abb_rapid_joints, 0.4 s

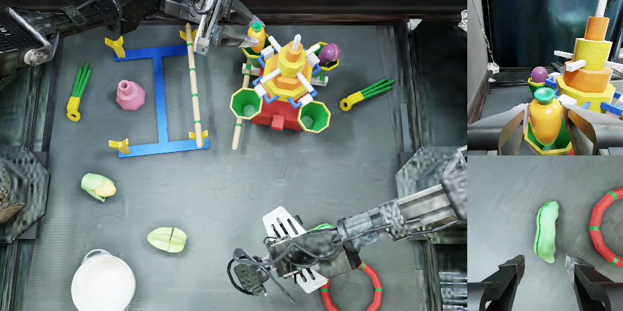R joints 19 15 16 -3 75 -8, -99 -164 60, 16 -27 -95, -87 -49 0, 44. L joints 49 41 -7 -100 65 120, 305 -68 149, -28 -96 -9, -96 27 8, 33. Camera -151 -21 908, 26 0 -97, 0 -100 0
T_ROB_R: MoveAbsJ [19.4,14.6,16.4,-2.6,75.4,-7.9], vmax, fine, tool0;
T_ROB_R: g_MoveTo 43.9;
T_ROB_L: MoveAbsJ [48.6,40.7,-7.1,-99.8,64.6,119.7], vmax, fine, tool0;
T_ROB_L: g_MoveTo 32.8;

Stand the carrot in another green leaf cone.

T_ROB_R: g_MoveTo 43.6;
T_ROB_L: MoveAbsJ [48.3,40.7,-6.0,-99.9,64.7,119.8], vmax, fine, tool0;
T_ROB_L: g_MoveTo 0.0;
